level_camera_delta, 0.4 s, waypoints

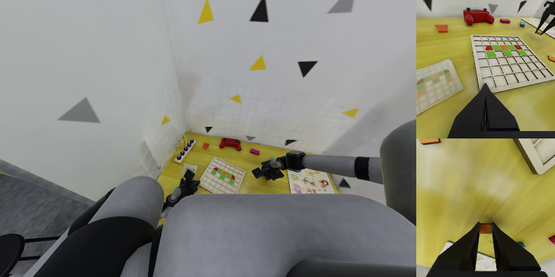R 333 632 302, 1 100 -3, -26 4 96, 23. L -54 643 276, 64 49 59, 73 -14 -67, 0. Base. Camera 664, 0 72 69, 100 0 0

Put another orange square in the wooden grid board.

R447492493495485502495 L501501498499500500500 B500500499
